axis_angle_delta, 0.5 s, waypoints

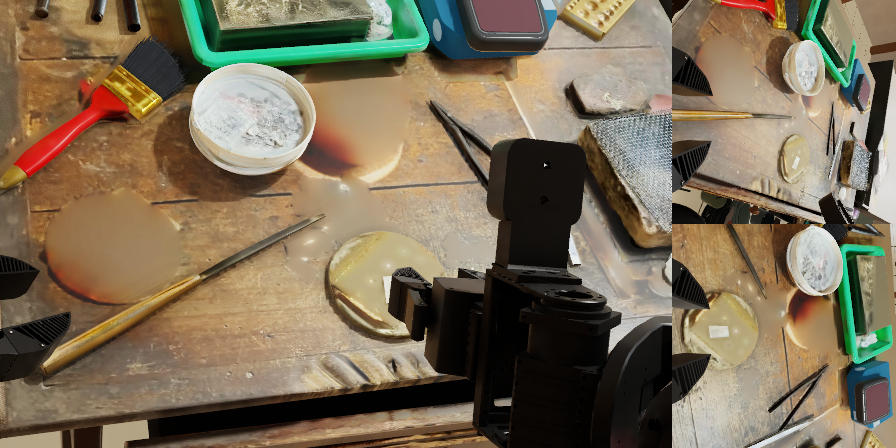R 562 -65 113, 66 20 -73, 29 -96 0, 37. L 456 206 105, 67 -51 -53, -61 -79 0, 38. Camera 129 51 730, 60 -4 -80, 21 -96 20

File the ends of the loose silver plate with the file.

done
